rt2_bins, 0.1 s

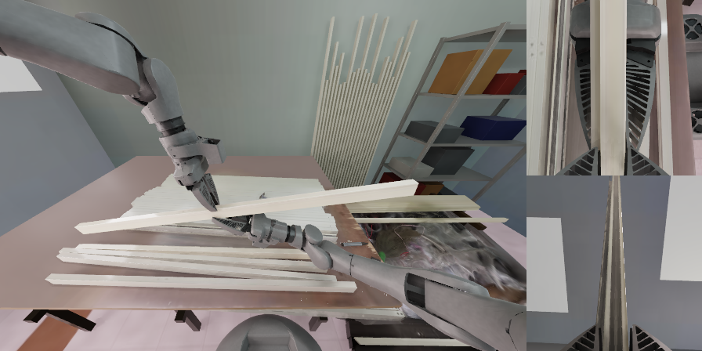R 395 179 269, 5 95 31, -100 5 -1, 21. L 395 182 321, 0 -20 -98, -100 4 -1, 17. Base. Camera 52 26 652, 84 0 -54, 0 -100 0

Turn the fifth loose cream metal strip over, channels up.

0 128 128 128 128 128 128 255 128 128 128 128 128 128 165 128 128 128
